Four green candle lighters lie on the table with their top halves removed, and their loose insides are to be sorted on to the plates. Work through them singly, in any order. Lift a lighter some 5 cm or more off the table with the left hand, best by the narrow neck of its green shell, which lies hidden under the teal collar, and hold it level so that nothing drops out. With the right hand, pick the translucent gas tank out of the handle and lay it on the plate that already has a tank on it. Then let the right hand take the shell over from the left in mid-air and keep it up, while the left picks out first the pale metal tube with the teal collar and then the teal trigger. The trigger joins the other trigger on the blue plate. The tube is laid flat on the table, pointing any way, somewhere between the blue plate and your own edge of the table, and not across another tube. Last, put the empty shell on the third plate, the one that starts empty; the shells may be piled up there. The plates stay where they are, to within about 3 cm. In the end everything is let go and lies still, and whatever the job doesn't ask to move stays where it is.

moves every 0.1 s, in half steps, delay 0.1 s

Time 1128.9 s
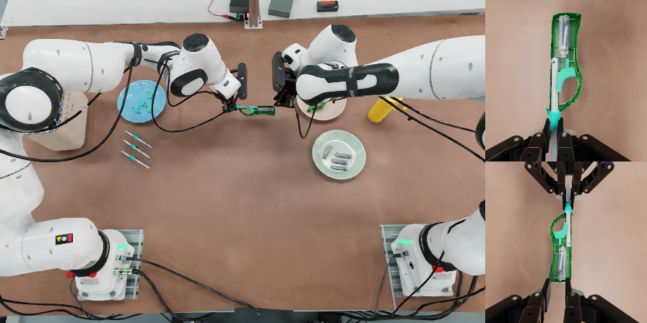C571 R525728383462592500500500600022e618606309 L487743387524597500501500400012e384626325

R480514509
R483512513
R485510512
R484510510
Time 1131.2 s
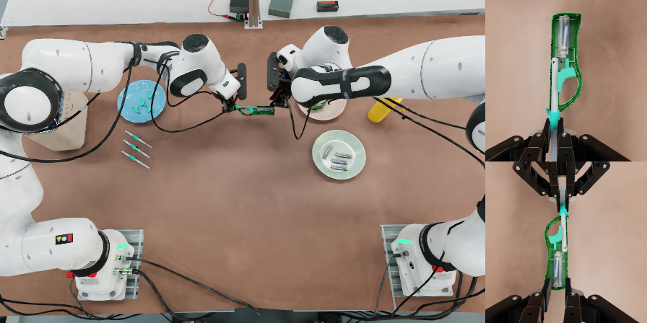C571 R522730385462593501503500600022e616609311 L486743387524597500501500400012e384626325

R503500495
R503500497
hold
hold
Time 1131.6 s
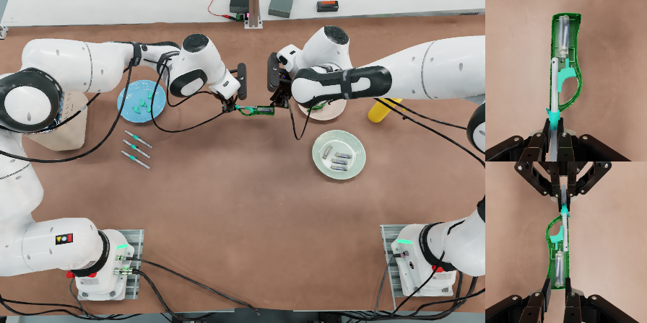C571 R522730384462593501502500600022e617608310 L486743387524597500501500400012e384626325

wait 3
R489514499
R479526499
R473538499
R467546500
R469542506
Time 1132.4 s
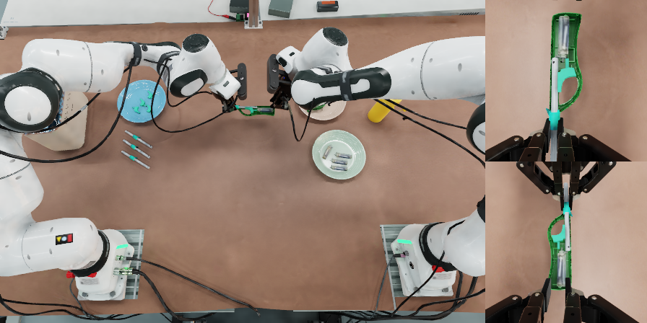C571 R522731383463593500502500600022e616609311 L487743387524597500501500400012e384626325

R468540511
R469536514
R470532518
R472532518
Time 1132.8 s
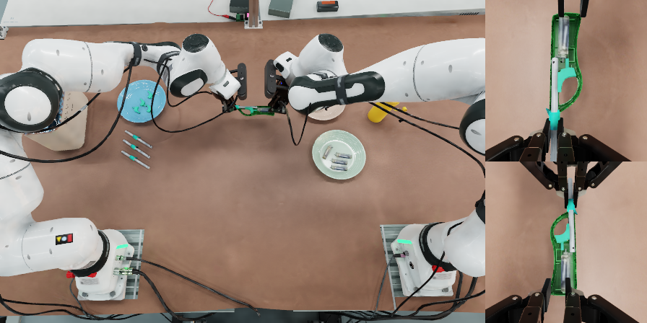C571 R521735382463593500502501600022e615611312 L487743387524597500501500400012e384626325

R474532519
R474530519
R476530519
R476528519
